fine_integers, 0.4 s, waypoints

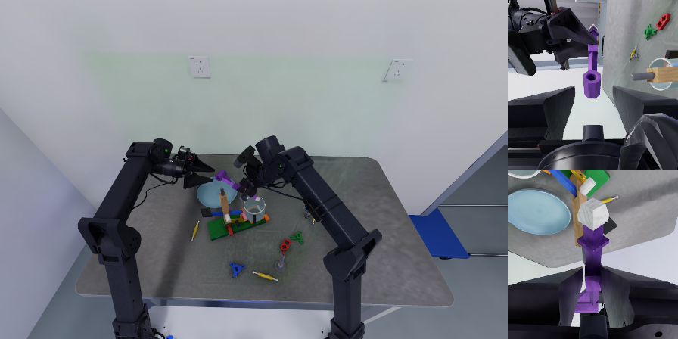R 366 16 314, 18 66 -72, -91 39 13, 16. L 403 118 338, 3 -96 -27, -2 26 -96, 43. Camera -75 -39 849, 70 1 -71, 2 -100 0
36551,1636,31391,-13242,21188,6745,1588,40283,11779,33809,-564,24911,-18989,4310

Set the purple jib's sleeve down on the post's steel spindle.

36559,1635,31392,-13248,21184,6742,0,40807,8696,33183,-510,25016,-18987,4442
